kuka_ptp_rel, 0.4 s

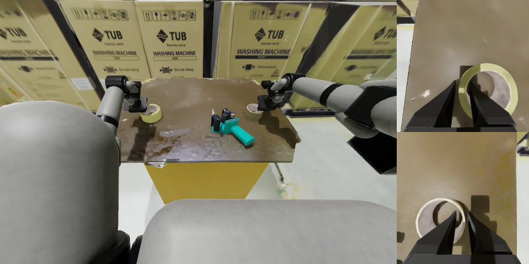R joints -60 29 -51 -50 74 45 6, 667 -273 38, 51 2 -86, 6 -100 1, 23. L joints -29 25 3 -82 30 73 0, 649 350 39, 54 4 -84, 5 -100 -1, 26. Torso joints 510. Base. Camera 62 60 479, 70 0 -71, 0 -100 1

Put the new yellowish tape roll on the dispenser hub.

R: PTP_REL {A1 -0.28, A2 0.00, A3 -0.36, A4 0.06, A5 0.36, A6 -0.18, A7 0.00}
R: GRIP(24.1)
L: PTP_REL {A1 -0.18, A2 -0.05, A3 -0.02, A4 0.26, A5 -0.06, A6 -0.15, A7 -0.31}
L: GRIP(0.0)
